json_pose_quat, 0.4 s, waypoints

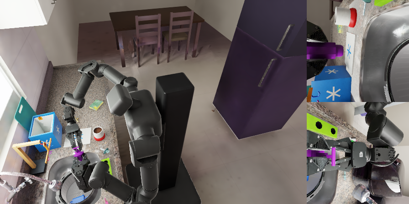R 379 -10 201, -14 89 -43, 99 16 1, 14. L 377 -1 137, 17 -87 -45, 98 19 1, 33. Camera 96 690 1164, -19 -70 -69, -96 26 0
{"right": {"position": [0.379, -0.010, 0.201], "rotation": [0.404, -0.545, -0.647, -0.348], "gripper": 0.014}, "left": {"position": [0.377, -0.001, 0.137], "rotation": [0.405, 0.544, 0.657, -0.330], "gripper": 0.033}}

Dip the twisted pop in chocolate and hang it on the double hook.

{"right": {"position": [0.379, -0.011, 0.200], "rotation": [0.366, -0.607, -0.589, -0.388], "gripper": 0.000}, "left": {"position": [0.376, -0.002, 0.138], "rotation": [0.419, 0.513, 0.682, -0.311], "gripper": 0.000}}
